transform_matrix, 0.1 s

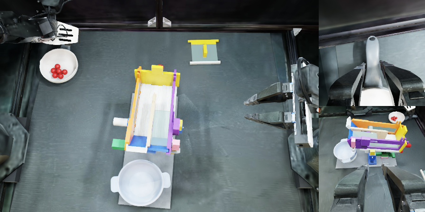R 29 -192 306, 8 87 -48, 100 -8 1, 20. L 360 301 38, 49 -6 -87, -11 -99 0, 23. Camera -173 -23 868, 35 2 -94, 2 -100 -1
right matrix: 0.034 0.997 0.076 0.029 0.483 -0.083 0.872 -0.192 0.875 0.007 -0.484 0.306; gripper: 0.020
left matrix: 0.862 -0.112 0.494 0.360 -0.096 -0.994 -0.059 0.301 0.497 0.003 -0.868 0.038; gripper: 0.023

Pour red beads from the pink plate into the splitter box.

right matrix: 0.034 0.997 0.073 0.029 0.483 -0.081 0.872 -0.192 0.875 0.006 -0.485 0.306; gripper: 0.021
left matrix: 0.863 -0.113 0.493 0.360 -0.100 -0.994 -0.053 0.301 0.495 -0.003 -0.869 0.038; gripper: 0.000
